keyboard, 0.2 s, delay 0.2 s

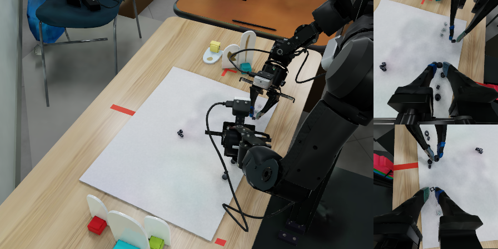R 192 825 808, -40 67 -63, -85 0 53, 11. L 140 821 743, 13 64 75, 99 -1 -17, 13. Camera 870, 0 73 69, 100 0 0

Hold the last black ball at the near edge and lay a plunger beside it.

R> a1 w1 x11 L> d8 f11 w9 e1 x13
